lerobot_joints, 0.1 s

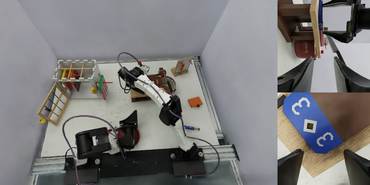R joints 40 132 133 -80 33 70, 405 -50 157, 47 -31 -82, -54 -84 1, 71. L joints -77 113 31 84 -76 -88, 237 -12 144, 100 -1 0, 0 0 100, 34. Camera -99 -21 995, 49 -3 -87, -7 -100 -1
{"right_j1.pos": 40.5, "right_j2.pos": 132.5, "right_j3.pos": 132.7, "right_j4.pos": -80.3, "right_j5.pos": 33.2, "right_j6.pos": 69.9, "right_grip.pos": 81, "left_j1.pos": -76.6, "left_j2.pos": 112.9, "left_j3.pos": 30.5, "left_j4.pos": 83.7, "left_j5.pos": -76.2, "left_j6.pos": -88.4, "left_grip.pos": 39}

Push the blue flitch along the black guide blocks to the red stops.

{"right_j1.pos": 40.5, "right_j2.pos": 130.8, "right_j3.pos": 128.5, "right_j4.pos": -75.8, "right_j5.pos": 33.3, "right_j6.pos": 69.3, "right_grip.pos": 81, "left_j1.pos": -76.6, "left_j2.pos": 112.9, "left_j3.pos": 30.5, "left_j4.pos": 83.7, "left_j5.pos": -76.2, "left_j6.pos": -88.4, "left_grip.pos": 39}
